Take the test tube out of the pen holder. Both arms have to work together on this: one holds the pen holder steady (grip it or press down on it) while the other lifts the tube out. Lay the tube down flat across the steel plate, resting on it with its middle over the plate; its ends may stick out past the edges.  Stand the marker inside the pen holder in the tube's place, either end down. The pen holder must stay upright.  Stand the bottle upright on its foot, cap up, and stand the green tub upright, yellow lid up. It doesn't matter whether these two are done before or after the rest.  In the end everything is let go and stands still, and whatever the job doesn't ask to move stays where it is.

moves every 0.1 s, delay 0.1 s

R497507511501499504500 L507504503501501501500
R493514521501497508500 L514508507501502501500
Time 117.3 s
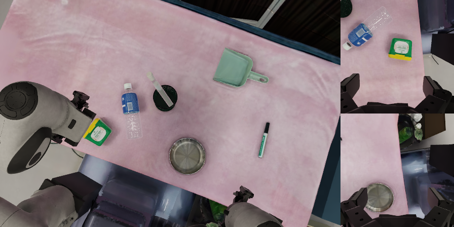C583 R540719206499600497451497413085e484630105 L433715270500600500448500414085e375630168

R487526541502495515500 L528515513503504502493
R483537557503492521500 L539521518503506504493
R482547570503491525500 L549527522504507505491
R483553577503490527500 L555530525504507506495
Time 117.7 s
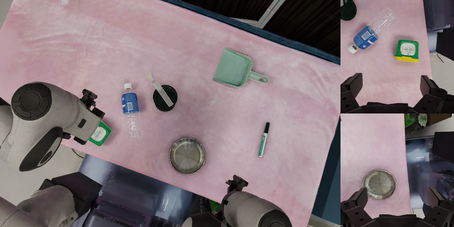C583 R535724215486599502455495411085e490627113 L440718274499600503445502417077e378628173

R485556580503490528500 L558532528504506507492
R486557582503490528500 L558532530504506507495
R487557583505490527500 L558532531504506507492
R486557584506490526500 L558532531504507507495
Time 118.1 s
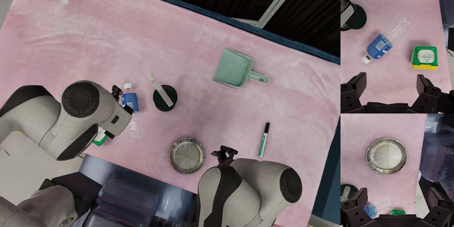C583 R528737236458591505466490407085e505623140 L455726280494599508438503422067e389624187

R484556583507490527500 L559533531504507507492
R483555582507490528500 L560533531504507507495
R482554582508490528500 L559532530504506506493
R482554582510490528500 L558532529504506506500
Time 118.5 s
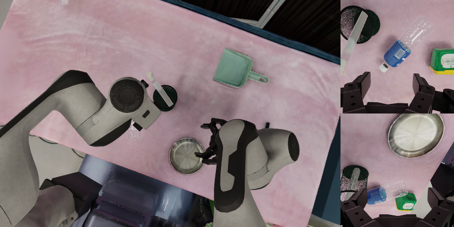C583 R522752258436577508476490403085e515632169 L471735288488598514431502427057e401623203

R483551578510492527500 L552529527504505505494
R485548574510493526500 L548527525503504505500
R489540563509494523500 L540522521503503504494
R491533554509495520500 L533518518503502503500
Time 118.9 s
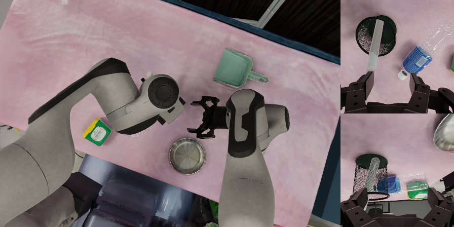C583 R516766279419558509484494401085e525650191 L485742294484597518427501432049e411627217

R494524542507496516500 L525514514502501503500
R496517534506497513500 L519511511502501503500
R498509523504498509500 L512507507501500503500
R500504515503499507500 L507504504
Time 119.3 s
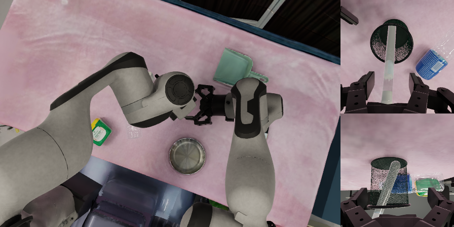C583 R513773290412547510488498401085e531665200 L492746298484597520425501434048e417630223

R500501509502499505500 L503502502
R500500505502499505500
R499500503502499504500 L500501500501499502500
R499500502501499504500
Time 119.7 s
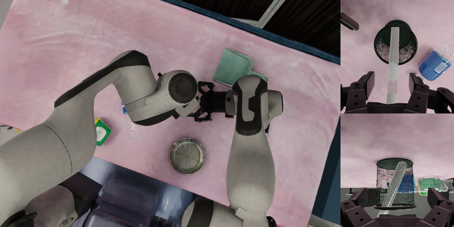C583 R514774292411545510489499401085e532669202 L494747299484597520424501435048e418631225

R499502502501499503500
R500502501
hold
hold
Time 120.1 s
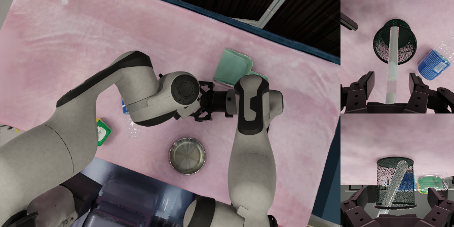C583 R514774293410543509489500401085e533671202 L494747299482596520425500434048e419631225

hold
hold
hold
hold
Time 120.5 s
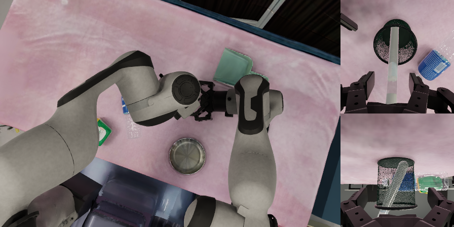C583 R513774293410542509490500401085e533671202 L494747299482596520425500434048e419632225

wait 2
R490503501 L497507505
R481507504 L495514510500499500500
R472512505 L491522515
R467519505 L490527518
R466524505 L491529519
R467526504499502498500 L492529518
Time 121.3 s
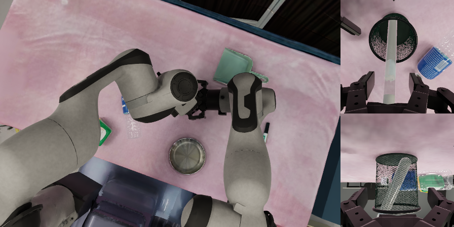C583 R506775295409540508491500400085e531672204 L491752302479596520426498433048e420633228

R474522503500502498500 L494524514
R481518502500502497500 L495519510
R491513501500502497500 L498511506501501497500
R497509501501502497500 L500506503501501497500
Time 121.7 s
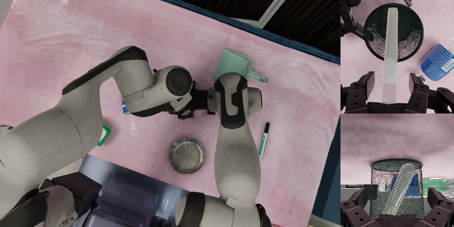C583 R498780295409540508491499400085e529674206 L488759305479596519426497433048e421635231

R500507501501503497500 L501503502501500497500
R501507501501503497500 L501502502501500497500
R500507500500502497500 L501502502501500497500
R500506499500502497500 L500502501
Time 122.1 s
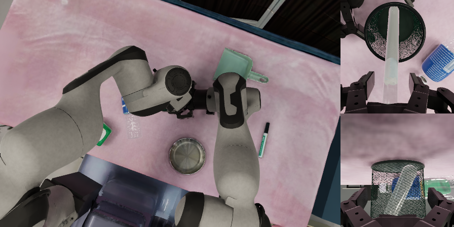C583 R497781296409540508491499400085e529674206 L488759306480596519426498433048e422635232

R499505499500501498470 L498502500501500499460
R499503499500501498470 L498502499501500499460
R499500499500500499474 L498500499500500500460
R499500499500500499478 L499499499500500500466
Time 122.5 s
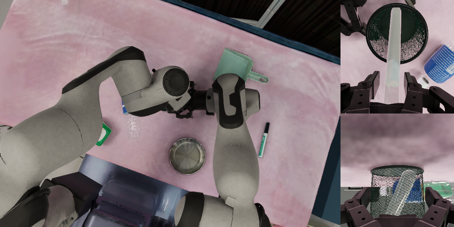C583 R497782296409541510489499401077e528674206 L488760306481596520426500433030e421635232

R499500499500500499478 L499498500500500500475
R499500499500500499478 L500498500500500500481
L500498500500500500481
L500498500500500500481
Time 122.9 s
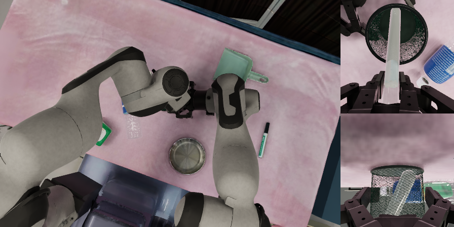C583 R497782296410542510489500401077e528674206 L488760306481596520426500433019e421635232

L500498500
hold
hold
hold
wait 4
